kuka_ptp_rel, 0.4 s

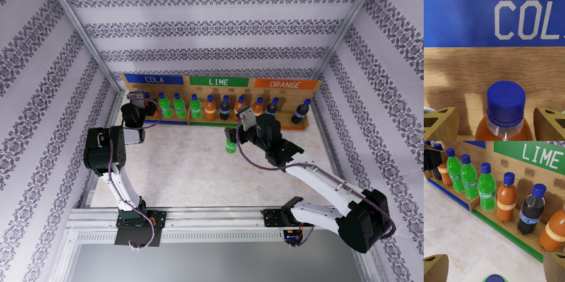R joints 33 67 47 -3 -3 -2, 322 -86 234, 74 55 -39, 60 -80 0, 75. L joints 8 112 54 54 10 1, 537 332 153, 99 -7 -10, -7 -100 -1, 59. Camera -104 1 848, 49 1 -87, 0 -100 -1

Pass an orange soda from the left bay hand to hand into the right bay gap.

R: PTP_REL {A1 -6.08, A2 11.50, A3 14.79, A4 -6.92, A5 -18.96, A6 -10.28}
R: GRIP(75.6)
L: PTP_REL {A1 0.08, A2 0.16, A3 0.09, A4 -0.16, A5 0.17, A6 -0.02}
L: GRIP(55.3)
